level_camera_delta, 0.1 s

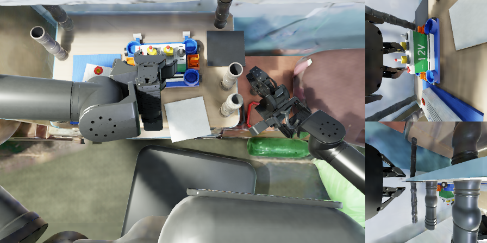R 229 724 271, -61 0 79, 0 -100 0, 28. L -86 600 276, -8 68 73, -100 -7 -5, 45. Camera 730, 0 99 16, 100 0 0

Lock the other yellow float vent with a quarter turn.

R500500500500500500499 L501492495500500500501
